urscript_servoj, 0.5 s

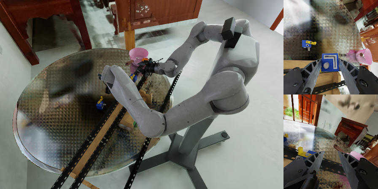R joints -36 -46 -10 -105 62 0 -68, 514 -129 169, 96 -4 -29, 6 -94 35, 38. L joints 37 -56 -39 -76 -126 44 52, 576 110 187, 41 -36 -84, 9 -90 43, 42. Camera 120 640 940, 26 -56 -78, -91 -42 0
servoj([-0.6252, -0.7943, -0.1733, -1.8273, 1.0879, 0.0030, -1.1901]) # right
rq_move(136) # right
servoj([0.6426, -0.9721, -0.6741, -1.3325, -2.1929, 0.7757, 0.9111]) # left
rq_move(125) # left

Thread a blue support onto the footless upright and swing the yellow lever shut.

servoj([-0.6968, -1.0082, -0.2710, -1.7288, 0.8146, -0.0081, -1.4125]) # right
rq_move(156) # right
servoj([0.6468, -1.0056, -0.6604, -1.3999, -2.2930, 0.7202, 0.8953]) # left
rq_move(255) # left
